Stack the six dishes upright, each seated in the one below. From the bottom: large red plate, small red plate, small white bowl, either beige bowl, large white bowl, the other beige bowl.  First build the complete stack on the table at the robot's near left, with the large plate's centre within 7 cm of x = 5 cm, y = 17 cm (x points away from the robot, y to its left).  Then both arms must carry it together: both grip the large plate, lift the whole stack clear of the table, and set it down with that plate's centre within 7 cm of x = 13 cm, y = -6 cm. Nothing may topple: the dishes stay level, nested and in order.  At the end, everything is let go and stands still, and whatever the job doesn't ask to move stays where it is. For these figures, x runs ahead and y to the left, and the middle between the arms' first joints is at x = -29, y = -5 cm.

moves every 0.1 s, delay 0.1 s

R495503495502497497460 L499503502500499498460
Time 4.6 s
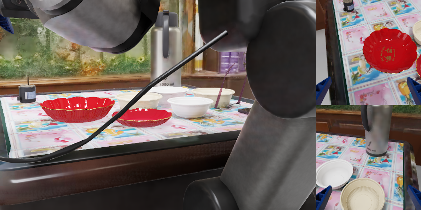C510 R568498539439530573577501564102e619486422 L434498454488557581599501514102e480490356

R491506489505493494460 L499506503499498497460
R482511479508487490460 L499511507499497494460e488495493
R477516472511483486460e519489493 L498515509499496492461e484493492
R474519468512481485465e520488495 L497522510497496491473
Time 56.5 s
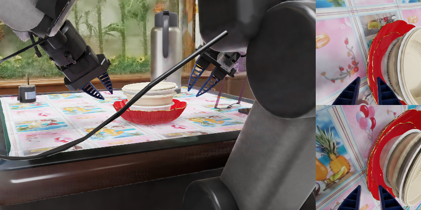C510 R525536499443582504418444493023e616434492 L467538490545572554583444506023e451483390

R501498500
hold
hold
hold
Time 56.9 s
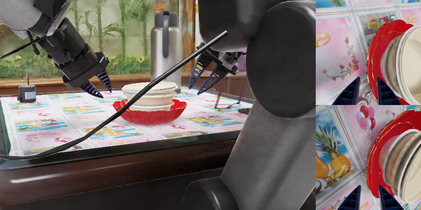C510 R525536499444582504418444493023e616433492 L466537490545572554583444506023e450483390

hold
hold
hold
hold
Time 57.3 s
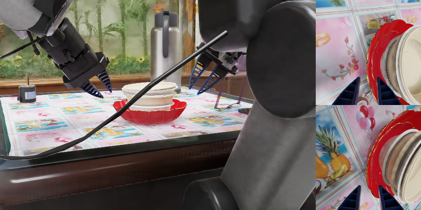C510 R525536499443582504418444493023e616433492 L466537490545572554583444506023e450483390

hold
hold
hold
hold
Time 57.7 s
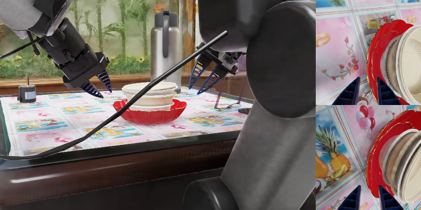C510 R525536499443582504418444493023e616433492 L466537490545572554583444506023e450483390

hold
hold
hold
hold
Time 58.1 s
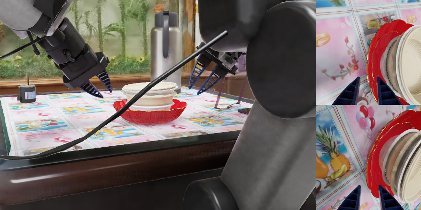C510 R525536499443582504418444493023e616433492 L466537490545572554583444506023e450483390

done
